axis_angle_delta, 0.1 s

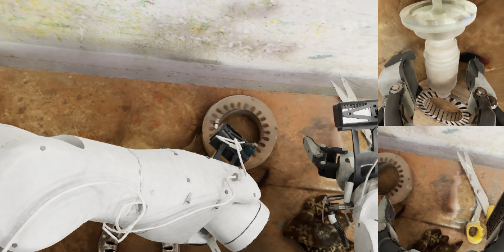R 450 -248 158, 79 12 -61, 16 -99 2, 120. L 363 -4 35, 25 22 -94, -54 -78 -32, 58. Camera 177 -20 1003, 30 2 -95, 7 -100 0

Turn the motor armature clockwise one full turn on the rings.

left position: 0.0 -0.1 -0.1; rotation: 0.69 -0.67 -0.28 1.5; gripper: 5.9
